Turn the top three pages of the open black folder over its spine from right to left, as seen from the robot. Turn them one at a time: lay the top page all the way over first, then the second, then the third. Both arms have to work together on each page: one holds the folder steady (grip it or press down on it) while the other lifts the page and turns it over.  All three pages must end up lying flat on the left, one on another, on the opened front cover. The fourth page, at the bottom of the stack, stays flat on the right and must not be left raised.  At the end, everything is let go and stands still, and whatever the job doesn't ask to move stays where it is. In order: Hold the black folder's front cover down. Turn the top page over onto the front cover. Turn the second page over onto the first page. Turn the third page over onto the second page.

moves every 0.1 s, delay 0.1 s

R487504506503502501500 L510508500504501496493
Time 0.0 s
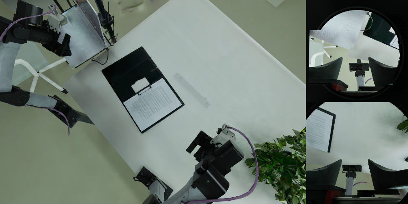C577 R553680240525590535581500442087 L393680358527589537583498445087

R474509511506505501500 L521516499508502493493
R472507511507506501500 L521514495507502493500
R469505510509509501491 L521515491507501491465
R469508511511511501491 L522519494510501490465
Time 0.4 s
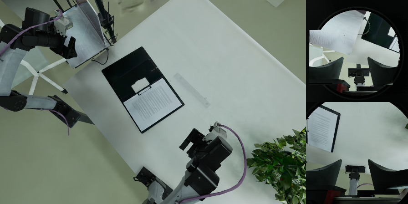C577 R546683244523589538581504442085 L398687360533584543582497443073

R464513513511512502495 L525527492509501489481
R475508508508511502500 L516518491505501493500
R477510508508512502487 L514520492505500493468
R476515510509512502487 L517523497508501492468
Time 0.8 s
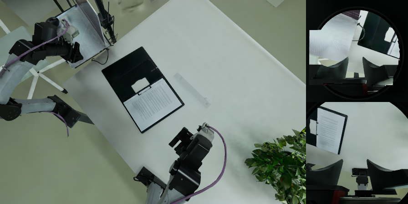C577 R535688248525586545577510438076 L406696359542576549580494441040

R469520511510512503493 L518531494508501492482
R479512506508511502500 L511522494505500495500
R481513506508512502489 L510523495504500495485
R480517510509513501488 L512525499507500493485
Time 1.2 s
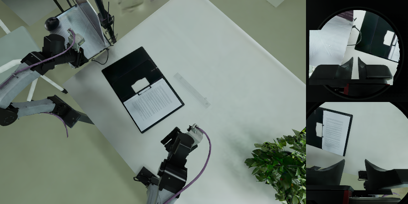C577 R526694252525583550573517434064 L412706359549568554578492438010

R474523511510513502493 L514533496508501493500
R485515506508512502500 L508524495504500496500
R487516505508513502494 L507524495504500496500
R485519509510513501494 L511524499507500494500
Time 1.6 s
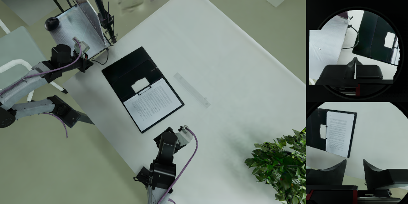C577 R517702255527580554569523431053 L416716359554561558577491437000

R478526510510512502500 L512534497506501494500
R488518506508512501500 L506527496503500497500
R490518505508513501500 L506529497502500498500
R489520508510513501500 L509532499504500496500
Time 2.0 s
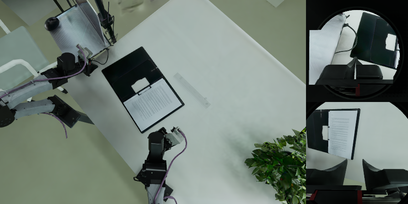C577 R510710258529576558564529429049 L420726359559552561576491435000

R484528509511512501500 L510541497504501496500
R491519506508511501500 L504534495
R493520505508512501500 L503529495500500501500
R491522509510512501500 L506522499
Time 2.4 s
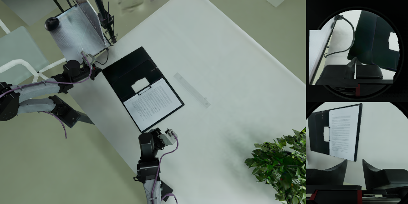C577 R504719260532572561559536428049 L422737358562547563574490434000

R486533508509512501500 L507528498501499499500
R493524504506510500500 L503524497
R495523504506510500500 L501514497
R495520507507509500500 L501502500
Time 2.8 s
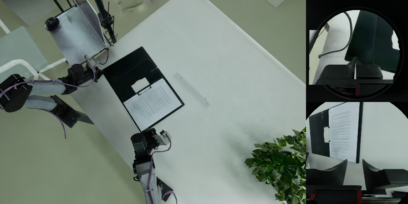C577 R498728263534569564554541427049 L424744358562546563574490434000

R493525505505507500500 L502498501
R497518502503506499500 L502498500
R502514500503505499500 L502498500
R505512499503505499500 L502499500
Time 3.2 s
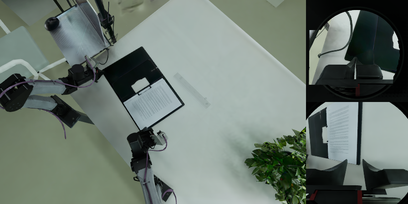C577 R495736264536567565551544426049 L424744358562546564575490434000

R506511497502504499500
R503508501502503499500
R500504505502503499500
R499504506502502498500
